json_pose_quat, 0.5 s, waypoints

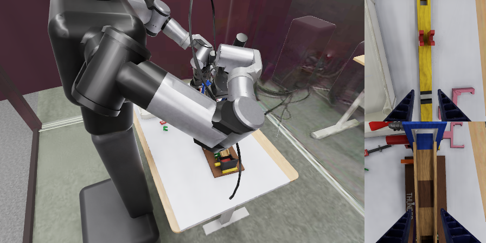R 374 -35 229, 5 42 -90, 99 -13 0, 42. L 452 239 55, 16 23 -96, 98 -16 12, 34. Camera -19 -605 821, 26 64 -72, 92 -38 0
{"right": {"position": [0.374, -0.035, 0.229], "rotation": [0.145, -0.734, -0.643, -0.164], "gripper": 0.042}, "left": {"position": [0.452, 0.239, 0.055], "rotation": [0.038, -0.748, -0.648, -0.137], "gripper": 0.034}}

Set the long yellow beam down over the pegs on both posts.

{"right": {"gripper": 0.041}, "left": {"position": [0.455, 0.243, 0.043], "rotation": [0.042, -0.749, -0.647, -0.134], "gripper": 0.035}}
